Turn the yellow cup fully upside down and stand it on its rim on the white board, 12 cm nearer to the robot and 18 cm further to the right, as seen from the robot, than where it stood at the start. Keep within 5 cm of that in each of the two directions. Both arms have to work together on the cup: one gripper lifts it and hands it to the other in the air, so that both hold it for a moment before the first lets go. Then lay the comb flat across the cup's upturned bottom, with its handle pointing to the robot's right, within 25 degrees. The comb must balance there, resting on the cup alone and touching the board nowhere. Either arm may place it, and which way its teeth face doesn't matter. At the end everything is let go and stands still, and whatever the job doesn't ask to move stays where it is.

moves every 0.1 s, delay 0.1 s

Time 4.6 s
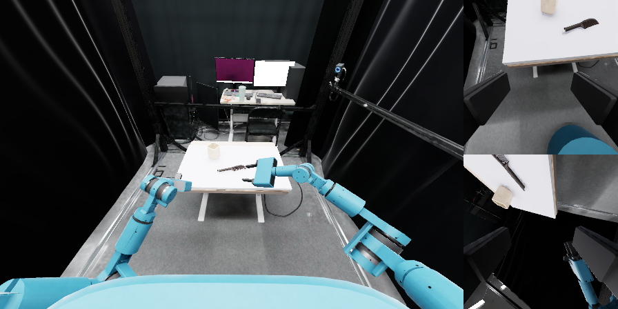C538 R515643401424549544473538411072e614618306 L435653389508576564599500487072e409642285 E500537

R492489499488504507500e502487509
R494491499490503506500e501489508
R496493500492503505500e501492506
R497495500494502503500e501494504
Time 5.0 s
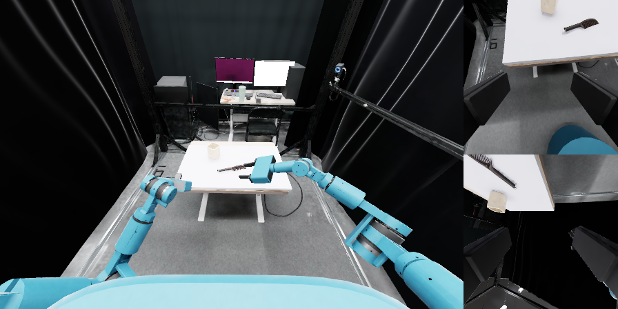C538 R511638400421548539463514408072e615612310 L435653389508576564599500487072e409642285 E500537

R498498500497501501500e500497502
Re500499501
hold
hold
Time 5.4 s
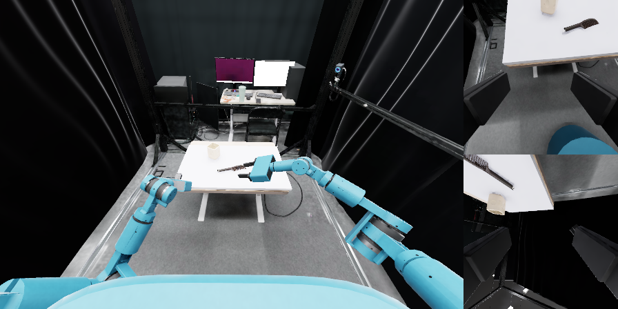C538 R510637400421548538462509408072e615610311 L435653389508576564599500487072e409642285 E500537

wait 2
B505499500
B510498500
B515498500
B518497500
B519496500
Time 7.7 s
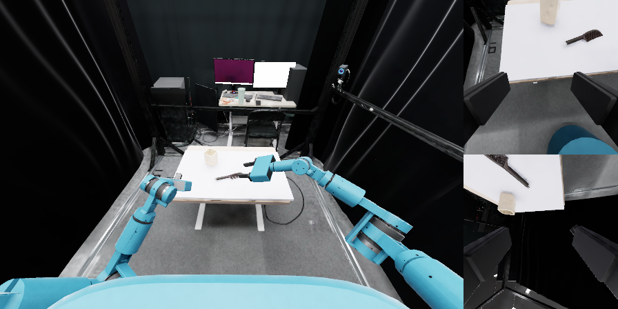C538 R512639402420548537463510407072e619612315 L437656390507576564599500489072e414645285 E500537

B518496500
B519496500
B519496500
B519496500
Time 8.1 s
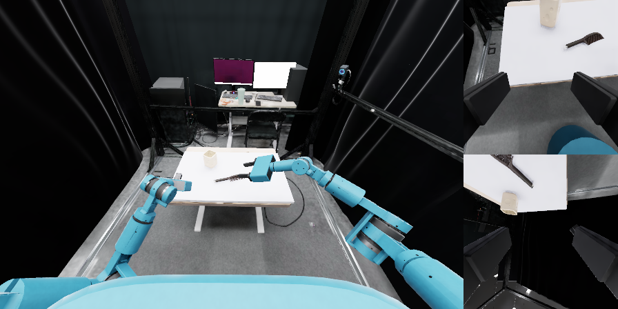C537 R512642401420548537463510408072e618615314 L437659389507576564599500489072e413648284 E500537

B519496500
B519496500
B519496500
B519496500
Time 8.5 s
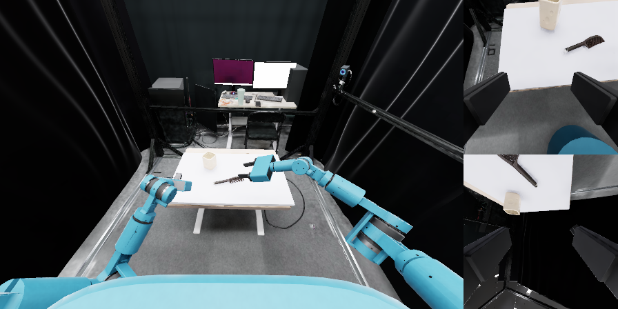C537 R513641400421548539461510409072e617615310 L438658390509576564599500486072e411647286 E500537

B519496500
B519496500
B519496500
B519496500
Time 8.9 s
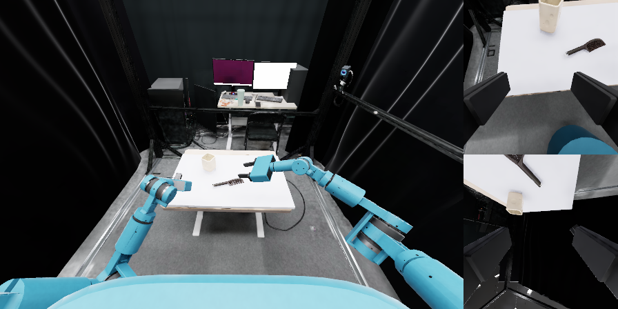C537 R513641401421548538461510408072e618614311 L438657390508576564599500487072e412646286 E500537

B519496500
B519496500
B519496500
B519496500
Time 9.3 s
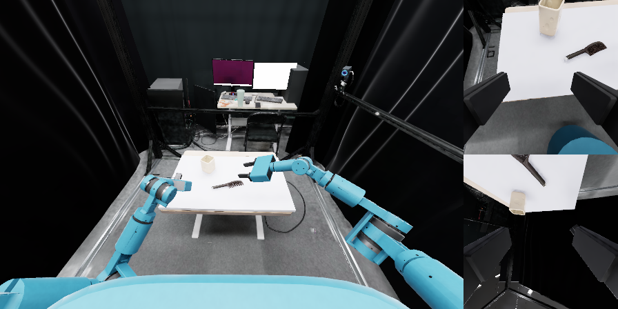C537 R514641401421548538462510408072e620615313 L439658390508576564599500488072e414647285 E500537

B519496500
B519496500
B519495500
B519495500
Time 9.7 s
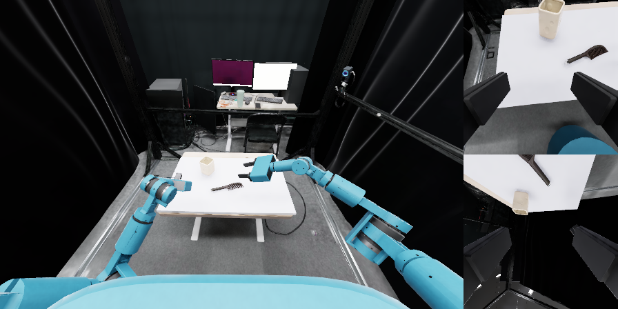C538 R512641401421548537463510408072e618614313 L437658389507576564599500488072e413647284 E500537

B519496500
B519496500
B519496500
B519496500
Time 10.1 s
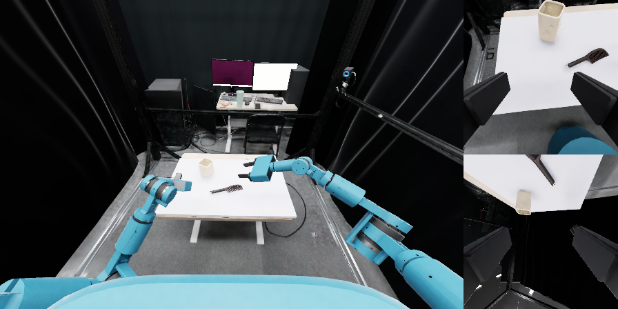C538 R511640400421548539461510408072e616614310 L436657390509576564599500486072e410646285 E500537

B519496500
B519496500
B519496500
B519496500
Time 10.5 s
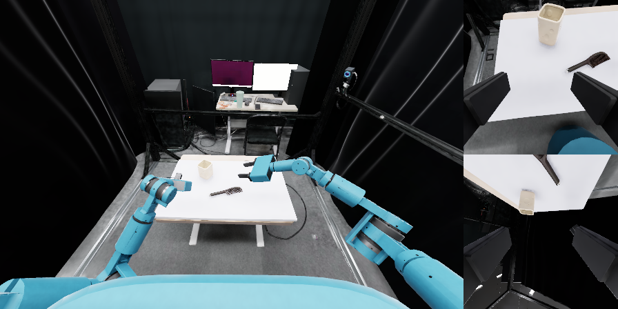C538 R512643399421548538462510408072e618617311 L437660388508576564599500488072e412649284 E500537

B519496500
B519496500
B519496500
B519496500
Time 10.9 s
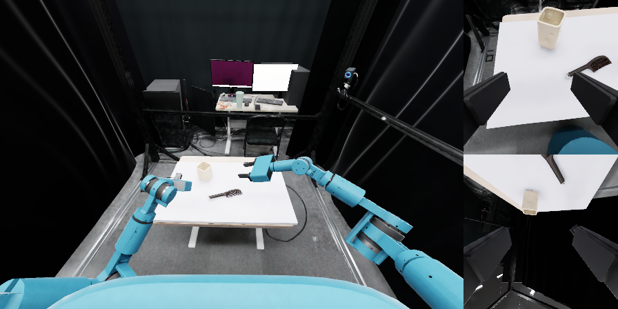C538 R511642401420548537463510408072e618616313 L436659389507576564599500489072e412648284 E500537

B519496500
B519496500
B519496500
B519496500
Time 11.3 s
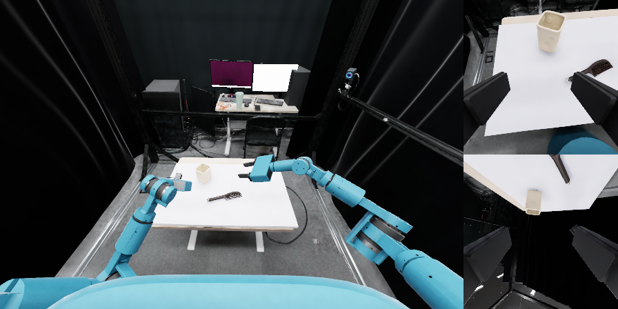C538 R515645401421548538462510408072e620618313 L439661390508576564599500488072e415650285 E500537

B518496500
B518496500
B519496500
B519496500
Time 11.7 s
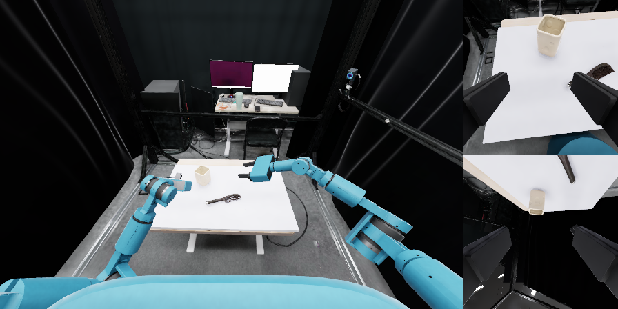C537 R511643401420548536464510407072e618616314 L436659388507576565599500489072e413648283 E500537

B519496500
B519496500
B519496500
B519496500
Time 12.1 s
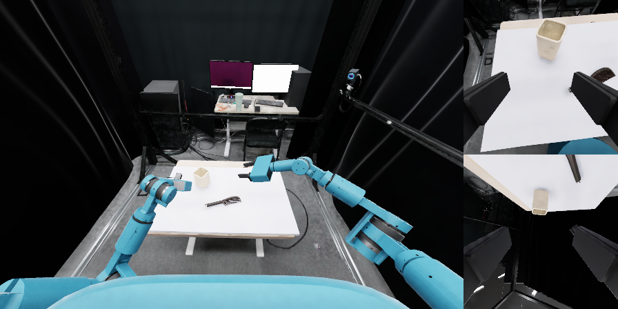C538 R511640395421548538462510408072e617613306 L436657384508576564599500487072e411646279 E500537

B519496500
B519496500
B519496500
B519496500
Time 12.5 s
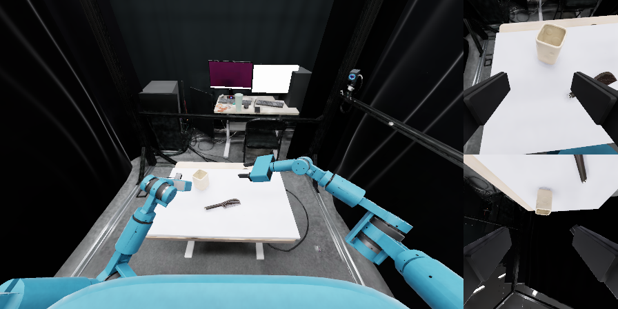C537 R512636402421548539461510409072e617609312 L437652392509576564599500486072e411641288 E500537

B519496500
B519496500
B519496500
B519496500
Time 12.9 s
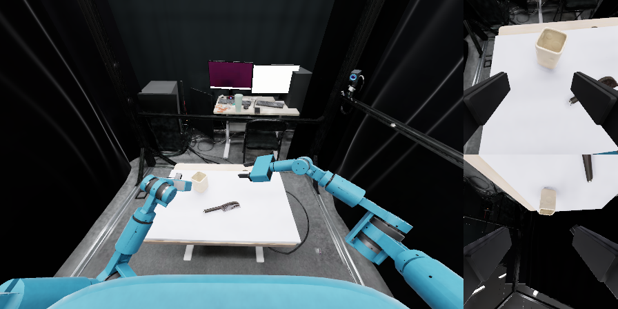C537 R510641398421548538461510408072e615614309 L435657388508576564599500487072e409647283 E500537

B519496500
B519496500
B519496500
B519495500
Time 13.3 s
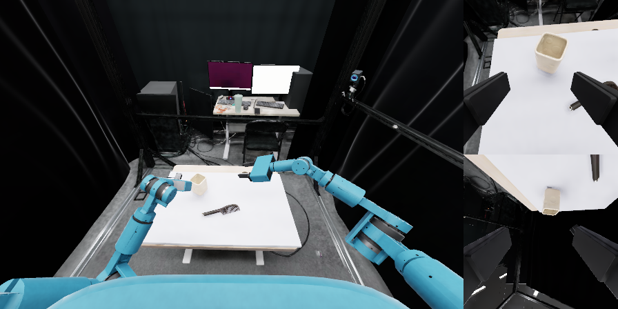C537 R511641398421548537462510408072e617614310 L436657387508576564599500488072e411646282 E500537

B519495500
B519496500
B519496500
B519496500
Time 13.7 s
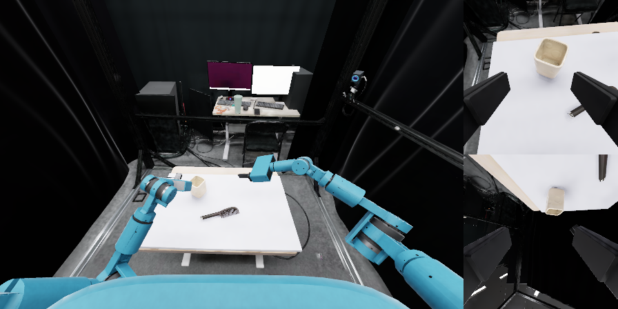C538 R512640401421548538462510408072e618613313 L437656390508576564599500488072e412646285 E500537

B519496500
B519496500
B519496500
B519496500
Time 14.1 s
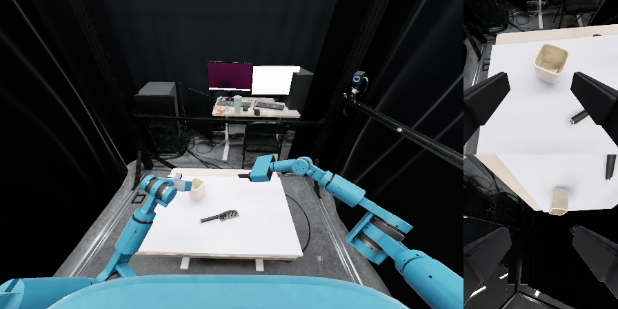C538 R509640395421548537463510408072e616614308 L434657384507576564599500488072e410646279 E500537

B519496500
B519496500
B519496500
B518496500
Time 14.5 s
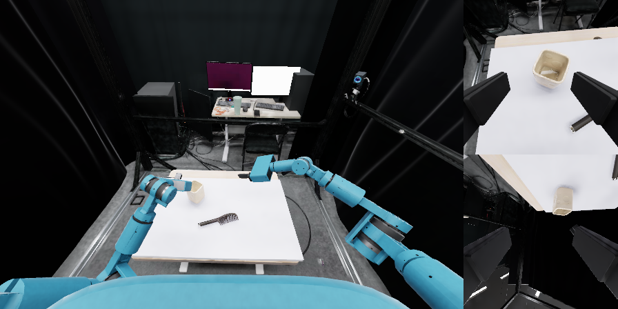C537 R512641401421548538462510408072e617614313 L437657390508576564599500488072e412646285 E500537

B518496500
B518496500
B514497500
B509497500
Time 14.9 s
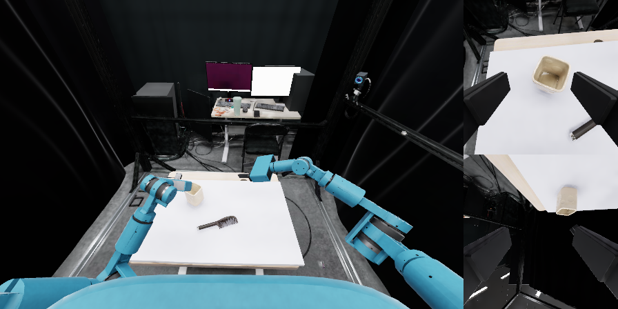C537 R510639403420548537463510407072e616612316 L435655391507576564599500489072e411644286 E500537

B505498500
hold
hold
hold
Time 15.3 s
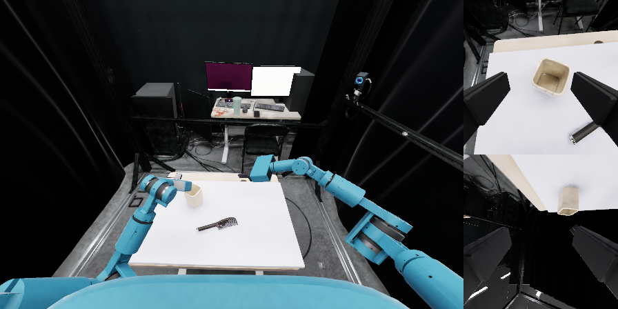C537 R514641400421548537462510408072e620614312 L439657389507576564599500488072e413646284 E500537

L501503505500504500493
L501506510500507500493
L498505508500505500500
L499505508500505500492e475496509
L500507510500507500492e472495511
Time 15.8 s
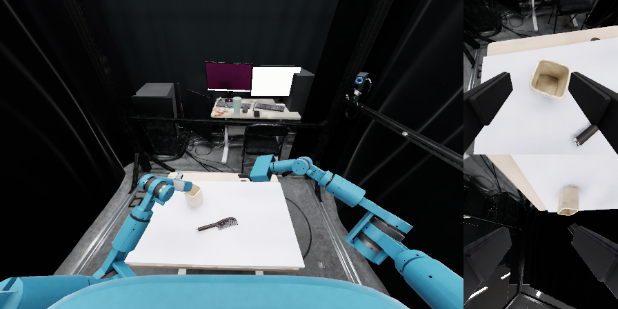C537 R514641400421548537462510408072e620614312 L439659391512576563598500481066e411646285 E500537

L497505508500505501500
L498505508500505501492
L500507510500507500492
L499506508500505500500
